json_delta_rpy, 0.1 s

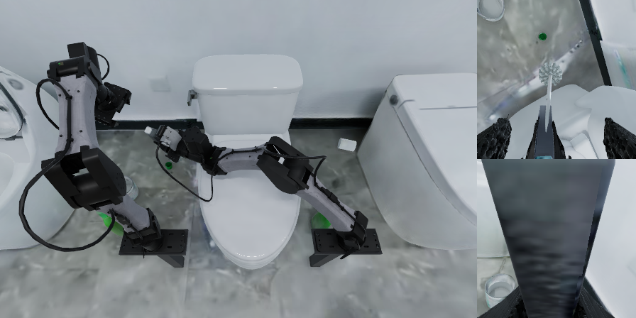R 321 316 516, 43 89 -13, 88 -39 28, 26. L 333 402 643, 38 4 -92, 86 -39 33, 70. Camera -195 38 1228, 52 0 -85, 0 -100 0

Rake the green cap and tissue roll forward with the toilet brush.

{"right": {"position": {"x": -4.4, "y": -8.0, "z": 7.2}, "rotation": {"roll": 0.3, "pitch": 3.2, "yaw": -0.3}, "grip": 0.00}, "left": {"position": {"x": 2.1, "y": 7.3, "z": 3.6}, "rotation": {"roll": 0.7, "pitch": -0.5, "yaw": 0.2}}}
